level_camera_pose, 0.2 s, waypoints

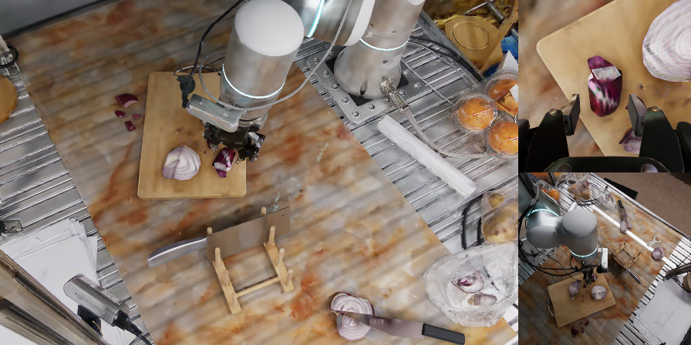R -30 935 524, -17 98 8, -91 -18 37, 50. Camera 999, 4 89 46, 100 -4 0
R492734381483598508409482537050

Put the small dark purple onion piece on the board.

R493730380483598507409481538090
